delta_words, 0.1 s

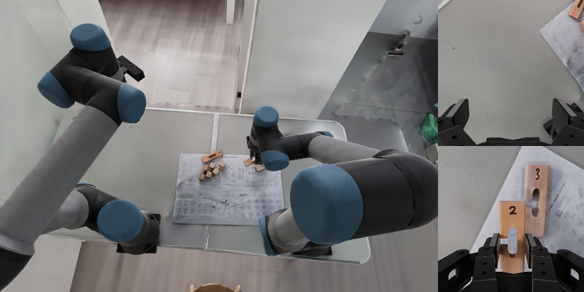R 145 952 459, 0 100 -1, 44 -1 -90, 26. L -297 687 494, -1 100 0, 75 1 -66, 85. Camera 1008, 0 88 47, 100 0 0

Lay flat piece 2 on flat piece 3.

R right 6 down 4 near 1 tipaway 0 close 26
